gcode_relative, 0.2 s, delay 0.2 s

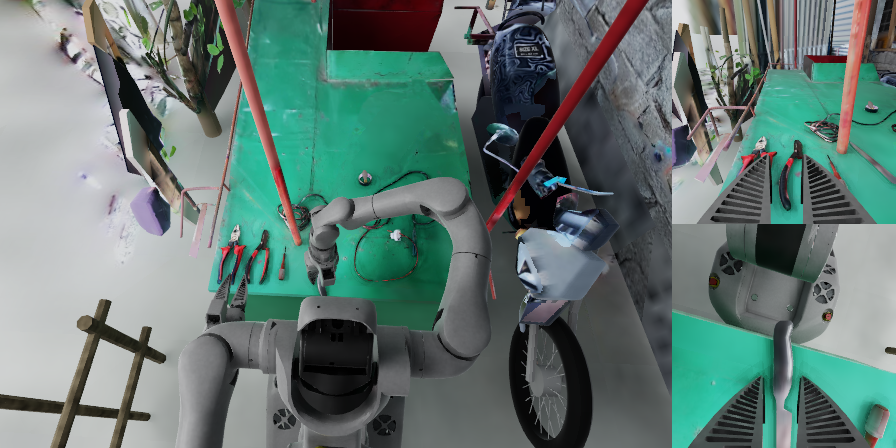R 323 66 25, -7 5 -100, -27 96 7, 40. L 263 310 142, 94 0 -35, 0 -100 0, 35. Camera -158 -4 1291, 48 2 -88, 5 -100 1

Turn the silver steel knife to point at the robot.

T1 G91 G1 X0.5 Y0.2 Z-2.1 A0.0 B-0.1 C0.3 S0.0
T2 G91 G1 X0.0 Y0.0 Z0.0 A0.0 B0.0 C0.0 S35.9
